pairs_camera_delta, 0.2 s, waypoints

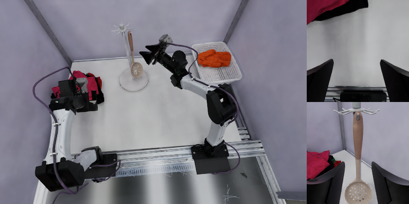R -43 -266 812, -78 -62 4, 59 -71 39, 46. L -341 27 838, -4 -8 100, 100 -7 3, 83. Camera 932, -1 -48 -87

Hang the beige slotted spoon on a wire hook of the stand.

R: position x=+16 y=-1 z=-22 rotation rx=+2.1 ry=-0.8 rz=-0.1 grip=+1 | L: grip=+1
